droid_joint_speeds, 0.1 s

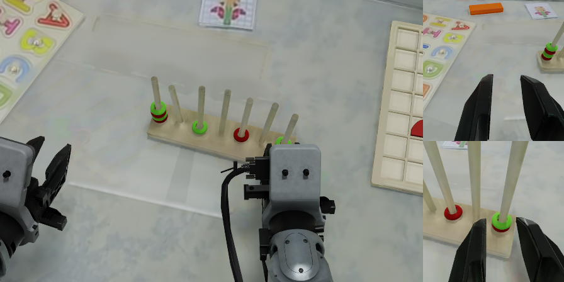R joints -34 -15 31 5 31 24 -22, 372 -46 30, 88 22 -42, 24 -97 1, 25. L joints -2 17 14 -43 -19 55 -4, 294 194 86, 91 -7 -41, -7 -100 0, 25. Camera 117 -24 711, 34 9 -94, 24 -97 0

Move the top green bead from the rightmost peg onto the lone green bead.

[-0.05, 0.03, -0.01, 0.08, -0.01, -0.01, 0.02, 0.70, 0.00, 0.00, 0.00, 0.00, 0.00, 0.00, 0.00, 0.70]
